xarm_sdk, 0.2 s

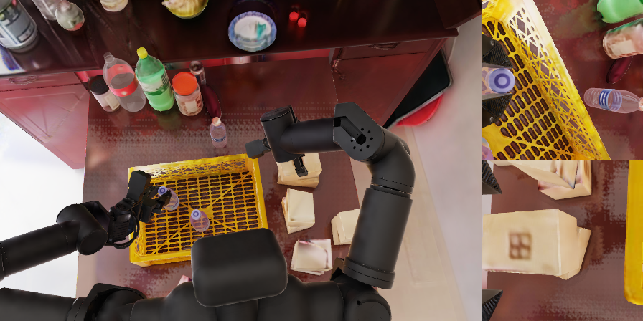R 455 -239 168, 3 -33 -94, 100 8 0, 103. L 384 220 162, 54 -31 -79, -50 -86 0, 31. Camera 17 -20 1313, 37 -2 -93, -9 -100 -2
right.set_servo_cartesian([454.5, -238.8, 168.1, 179.9, 19.6, 94.4])
right.set_gripper_position(848)
left.set_servo_cartesian([383.9, 219.9, 162.3, -179.9, -38.2, -30.2])
left.set_gripper_position(254)

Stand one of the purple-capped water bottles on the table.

right.set_servo_cartesian([454.5, -238.7, 168.1, 179.9, 19.6, 94.4])
right.set_gripper_position(847)
left.set_servo_cartesian([385.8, 219.0, 166.4, -179.9, -38.6, -30.2])
left.set_gripper_position(193)
